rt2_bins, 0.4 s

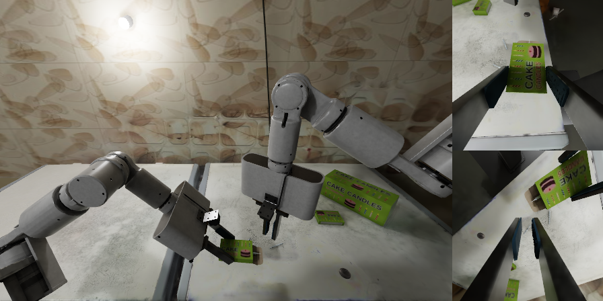R 382 -103 126, 0 0 -100, 58 81 0, 14. L 373 -2 81, -4 -70 -71, -100 5 1, 51. Base. Camera 50 1 504, 90 0 -44, 0 -100 -1

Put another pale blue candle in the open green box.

0 157 146 107 135 128 138 216 128 128 128 128 128 128 123 128 128 128
